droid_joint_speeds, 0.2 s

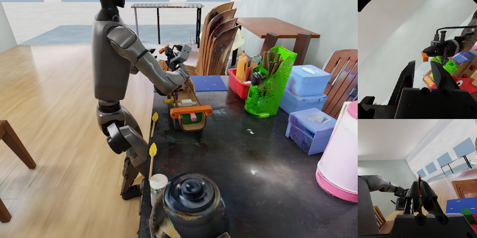R joints -46 -36 57 3 87 -6 54, 224 67 251, -4 89 46, 82 29 -49, 4. L joints 2 58 -32 -1 50 -49 70, 178 119 217, 54 -61 58, -7 -72 -69, 32. Camera -124 -886 519, 33 78 -54, 92 -39 0

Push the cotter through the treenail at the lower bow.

[0.00, 0.01, 0.00, 0.00, 0.00, 0.00, 0.01, 1.00, 0.06, -0.12, 0.13, 0.03, 0.05, -0.06, -0.05, 0.61]
